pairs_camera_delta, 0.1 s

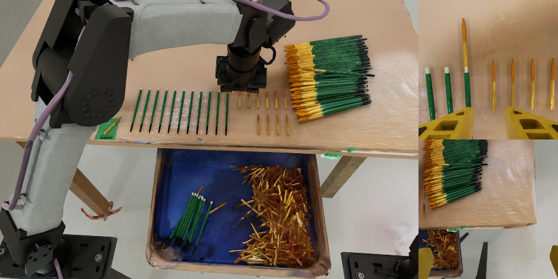R 390 -151 376, 7 9 99, 100 4 -7, 94. L 68 -116 671, 5 24 97, 100 5 -6, 25. Camera 561, -4 -53 -84

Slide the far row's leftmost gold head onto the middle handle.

R: position x=+0 y=+0 z=+0 | L: position x=+3 y=+7 z=+11 rotation rx=+0.4 ry=+0.0 rz=-0.1 grip=-4
